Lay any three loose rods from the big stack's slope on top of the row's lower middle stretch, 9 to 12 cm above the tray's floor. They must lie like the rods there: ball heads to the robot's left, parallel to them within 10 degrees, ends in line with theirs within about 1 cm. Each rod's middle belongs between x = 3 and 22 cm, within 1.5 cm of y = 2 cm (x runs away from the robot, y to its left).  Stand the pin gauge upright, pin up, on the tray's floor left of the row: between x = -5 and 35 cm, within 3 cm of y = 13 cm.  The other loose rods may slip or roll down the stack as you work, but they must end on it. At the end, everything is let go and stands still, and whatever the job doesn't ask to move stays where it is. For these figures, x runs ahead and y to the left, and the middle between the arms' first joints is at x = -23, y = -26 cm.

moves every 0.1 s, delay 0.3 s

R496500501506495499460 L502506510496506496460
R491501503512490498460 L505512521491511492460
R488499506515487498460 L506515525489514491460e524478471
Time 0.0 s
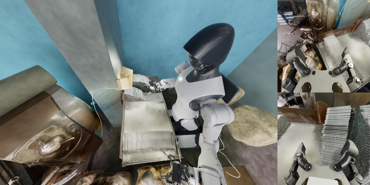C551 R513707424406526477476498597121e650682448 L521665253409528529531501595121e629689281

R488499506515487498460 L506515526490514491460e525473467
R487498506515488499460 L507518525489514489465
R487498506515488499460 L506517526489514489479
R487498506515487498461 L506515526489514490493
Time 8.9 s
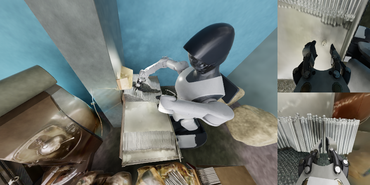C551 R481715433455583468415449488012e577649493 L562747396490593534597503522043e543626327

L501507503
L501507503
L500506503
L500506503e502502507
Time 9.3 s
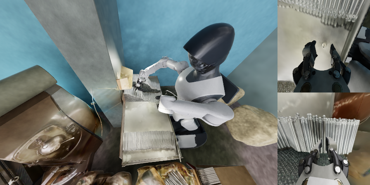C551 R481715433455583468415449488012e577649493 L562749397490593534597503522043e543628328

L501506502e502501507
L501506502
L500506502
L501506502
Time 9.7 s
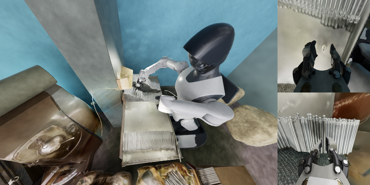C551 R481715433455583467415449488012e577649493 L561752399490593535598503522043e544630330

L501505502
L501503502500500500465
L501501501500500500465
L502500500500500500477
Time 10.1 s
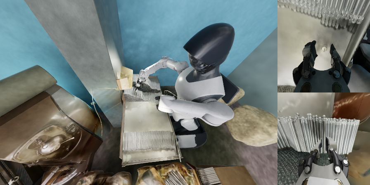C551 R481715433455583468415449488012e577649493 L561754399490593534597503522043e544631331

L501500500500500500492
L501500500500500499492
L501500500500500499492
hold
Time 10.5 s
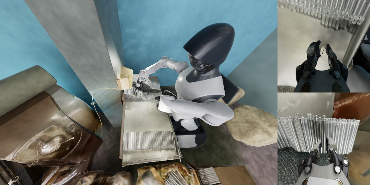C551 R481715433455583468415449488012e577649493 L561754399489593534597503522017e544632331

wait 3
L500478493
L500455487
L492454476
L487464467
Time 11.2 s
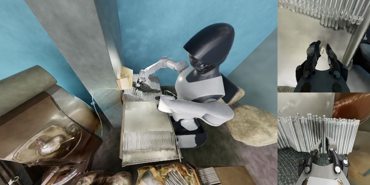C551 R481715433455583467415449488012e577649493 L562752398491594534598501522017e544628329

L485478463
L485486466
L486490466
L490493477
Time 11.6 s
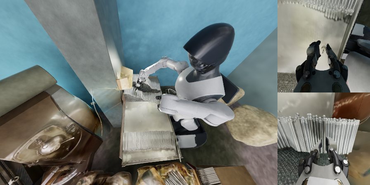C551 R481715433455583467415449488012e577649493 L559737386491593535598501522017e542615319

L490494477
L489492472
L485491465
L489493477
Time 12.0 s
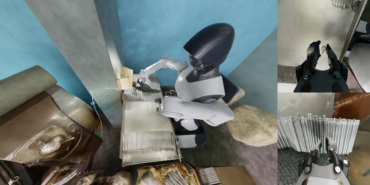C551 R481715433455583467415449488012e577649493 L555734376491593535598501522017e543607310

L490493477e505490478
L489491472e507488473
L486491465
L489493477
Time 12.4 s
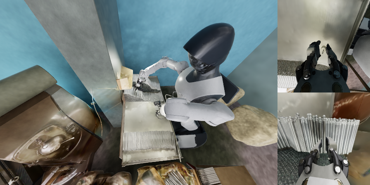C551 R481715433455583467415449488012e577649493 L551731365491593535598501521017e545602302

L490493477
L489492472
L485491466
L489493477
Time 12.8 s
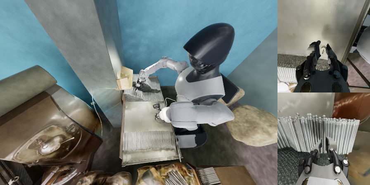C551 R481715433455583467415449488012e577649493 L547728354491593535598501522017e548597294

L490494477e510493480
L490493471e513493476
L487493464
L489495477
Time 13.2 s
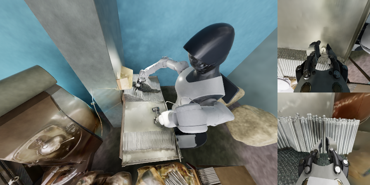C551 R481715433455583467415449488012e577649493 L543725343491593535598501521017e552592287

L491496476500501501490
L492496470
L488497462500501502490
L491497476e510499484
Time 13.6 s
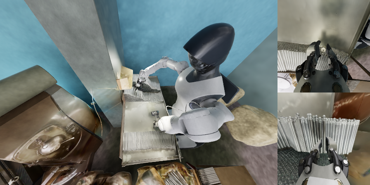C551 R481715433455583467415449488012e577649493 L541723332492593535598501520017e557590280

L493498475499501501490e510500484
L493499470500502500490
L491499463500502500490
L493500474
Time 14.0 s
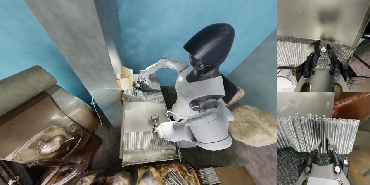C551 R481715433455583467415449488012e577649493 L538722320492593535598502518017e561588275

L493500475499501501490
L494499470500502501490e511503483
L492499462500502501490e513505480
L494499475
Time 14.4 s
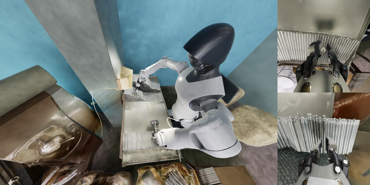C551 R481715433455583467415449488012e577649493 L536722308493593535599501515017e564589270

L493500475500501501490
L494500470500502500490
L492501461499502501490
L496501474e507506488
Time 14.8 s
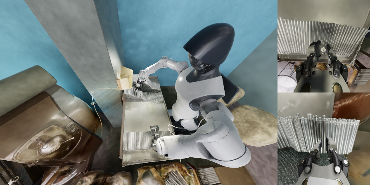C551 R481715433455583467415449488012e577649493 L534722297494593536599502512017e567590265

L496503474500501500490e507509487
L494503470500502500490
L492504466500502500490
L496517475500502500490
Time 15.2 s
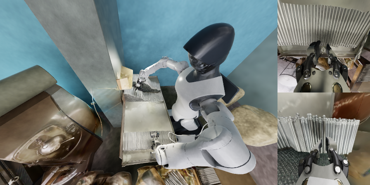C551 R481715433455583467415449488012e577649493 L532722284495593536599502510017e569593261

L498528482
L501525491e496524492
L500522497e497520494
L499520501
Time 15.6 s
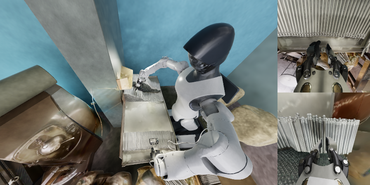C551 R481715433455583467415449488012e577649493 L530728274495593536600502508017e568599258

L500519502
L500515502
L500512502
L500509501
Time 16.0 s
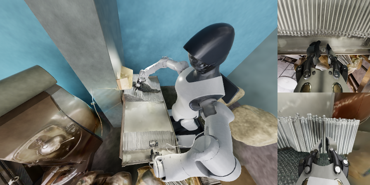C551 R481715433455583467415449488012e577649493 L530736273495593536600502508017e566606257

L499508501
L499508502
L499507502
L500507502
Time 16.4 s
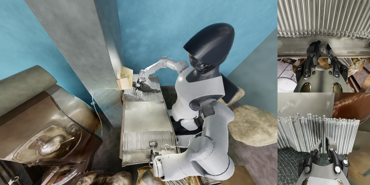C551 R481715433455583467415449488012e577649493 L530740273495593536600502508017e565610257

L499505502
L499503501
hold
hold
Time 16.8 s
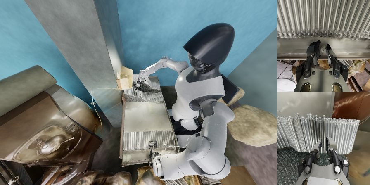C551 R481715433455583467415449488012e577649493 L530743273495593536600502508017e564612257

L499500502
L499500502
hold
hold
hold
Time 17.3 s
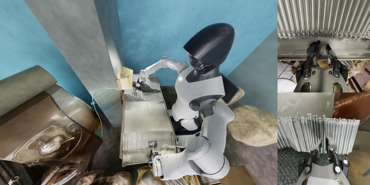C551 R481715433455583467415449488012e577649493 L530743273495593536600502508017e563613258

L500509502
L500517503
L502517502
L501513501
L500511501
L500510502
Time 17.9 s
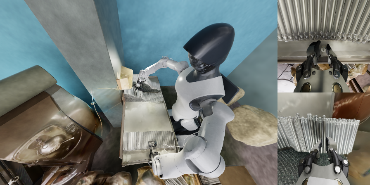C551 R481715433455583467415449488012e577649493 L530748274495593536600502507017e562616258

L501509502
L500506501
L500505500
L499506500
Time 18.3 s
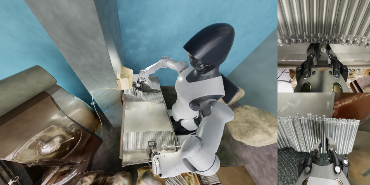C551 R481715433455583467415449488012e577649493 L530752275495593536600502507017e561620259

L500506501
L500504501
L500503500
L500502499499500500514
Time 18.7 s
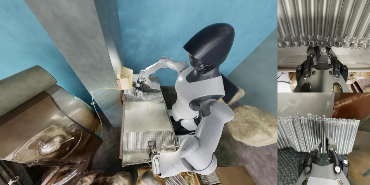C551 R481715433455583467415449488012e577649493 L530754275495593536600502507017e560622259

L500501500500500500514
L500500500500500500511
hold
hold
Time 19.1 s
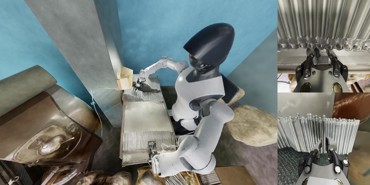C551 R481715433455583467415449488012e577649493 L530755275495593536600502507027e560623260

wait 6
L500477497
L501454493
L500444487
L502446483
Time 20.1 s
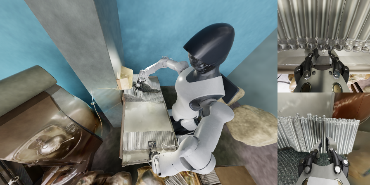C551 R481715433455583467415449488012e577649493 L531752276496593536600501507029e562619259

L505453472e532469484
L507460463e533478483
L507465457
L508466454
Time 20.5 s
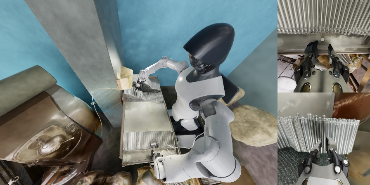C551 R481715433455583467415449488012e577649493 L532731268497593536600501506029e570604255

L509467452
L509468452
L504481470e513497494
L501494489e508501496
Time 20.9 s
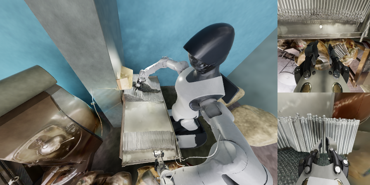C551 R481715433455583467415449488012e577649493 L537717251496593536600502507029e580598251

hold
hold
hold
hold
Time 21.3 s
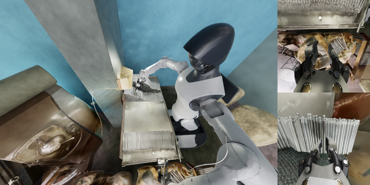C551 R481715433455583467415449488012e577650493 L538712243495593536600502507029e583597249

R499502500
R498506499
R497506498
R499505497
R500503498
R500503498
R499503498
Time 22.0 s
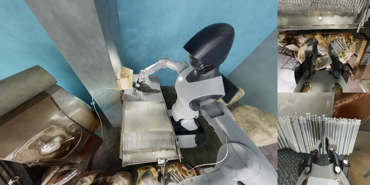C551 R480717433455583468415449488012e576650492 L538712243495593536600502507029e583597249

R499504498
R500503498
R500503498501500500489
R500503498501500500489
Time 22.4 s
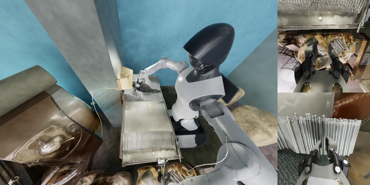C551 R479717433455583468415449488012e576651492 L538712243495593536600502507029e583597249

R500503498500500500494
R500503499500500500494
R501503499500500500494
R501503499
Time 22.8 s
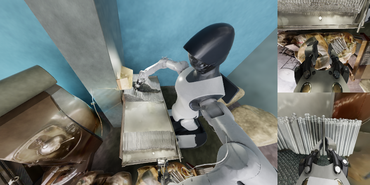C551 R479718433454583468415449488007e576651492 L538712243495593536600502507029e583597249

R501501499
R502500500
R502500500
R500500500
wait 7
R501500500500500500514
hold
hold
R500500500500500500493
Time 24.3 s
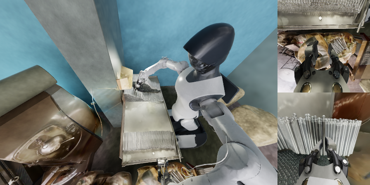C551 R479718432454583468415449488008e576651492 L538712243495593536600502507029e583597249

R500500500500500500491
R500500500500500500494
hold
hold
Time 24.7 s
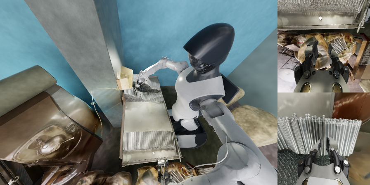C551 R479718432454583468415449488012e576651492 L538712243495593536600502507029e583597249

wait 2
R499502499
R498503499
R498503499
R499503499
R499503498500500500490
R499504498500500500490
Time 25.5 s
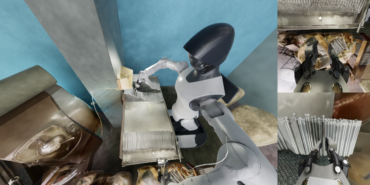C551 R479718432454583468415449488011e575651492 L538712243495593536600502507029e583597249

R499503499500500500493
R499503499500500500493
R499503499500500500493
R499503499
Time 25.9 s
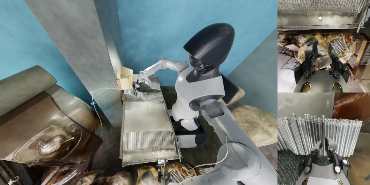C551 R479718432454583468415449488009e575651491 L538712243495593536600502507029e583597249

R501500500
R502498500
R503497501
R500500500
R500500500
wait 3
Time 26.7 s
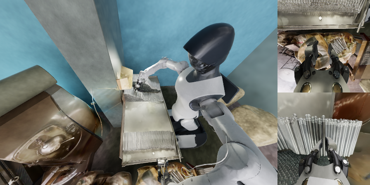C551 R479718432454583468415449488009e576651492 L538712243495593536600502507029e583597249

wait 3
R511488492
R521475483500500499493
R519481472499500498493
R512493467
R511500463499500499493
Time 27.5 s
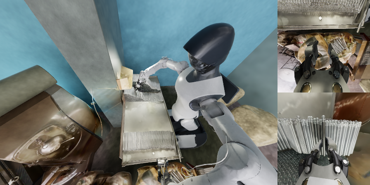C551 R484714429456584469414450489009e576651492 L538712243495593536600502507029e583597249

R509501472
R508501473500499498493
R510502469500500497493
R512501459
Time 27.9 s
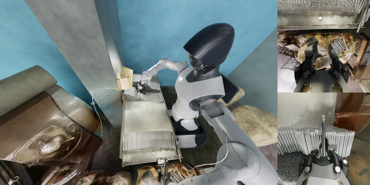C551 R489713417457584468413451490009e573653490 L538712243495593536600502507029e583597249

R508500472
R509500473499500498493
R510501469
R512501460499499498493
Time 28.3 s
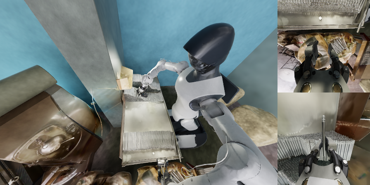C551 R493714406459586469412454490009e568657485 L538712243495593536600502507029e583597249

R509501472
R508500472499499499493
R509501469500501498493
R513501460
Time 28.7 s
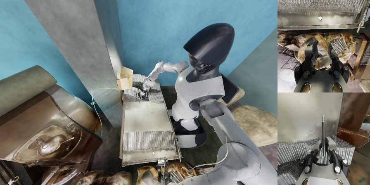C551 R497714395461587469410457491009e563661479 L538712243495593536600502507029e583597249

R508500472
R508500473499499498493
R509501470
R512501461499500498493
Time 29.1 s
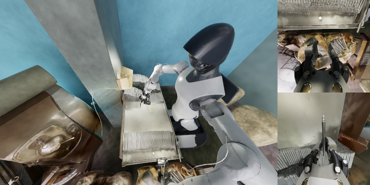C551 R501715384463588469409459492009e558665472 L538712243495593536600502507029e583597249

R509501473
R508500473499499498493
R509501469500501498493e484497477
R512501462499500498493e481496471
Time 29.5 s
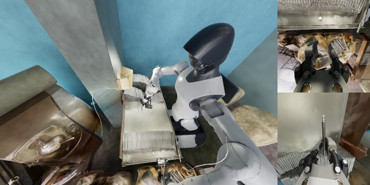C551 R505716373465588469408461493009e554667463 L538712243495593536600502507029e583597249

R508500474
R507500475500500499493
R509501469
R513501461499499498493e485493469
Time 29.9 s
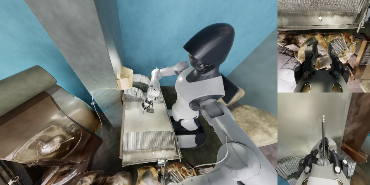C551 R508717362467589469407464495009e549667454 L538712243495593536600502507029e583597249

R509500474e485486480
R505499476500500500493
R507500470500501499493
R513501462500500498493
